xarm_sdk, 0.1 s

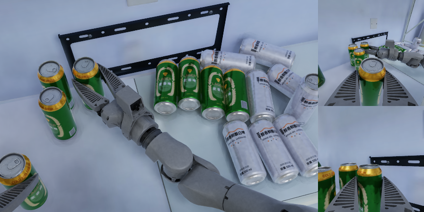R 595 280 122, 66 75 3, 75 -66 -1, 69. L 283 345 187, 86 -32 -40, -34 -94 2, 71. Camera 24 36 826, 57 6 -82, 10 -100 0
right.set_servo_cartesian([595.4, 280.4, 122.2, -21.7, -88.1, -109.9])
right.set_gripper_position(489)
left.set_servo_cartesian([282.7, 345.4, 186.7, 176.8, -66.2, -16.9])
left.set_gripper_position(500)

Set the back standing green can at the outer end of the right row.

right.set_servo_cartesian([599.4, 283.6, 125.2, -20.5, -87.3, -111.3])
right.set_gripper_position(207)
left.set_servo_cartesian([282.8, 345.6, 186.9, 176.7, -66.2, -16.9])
left.set_gripper_position(210)
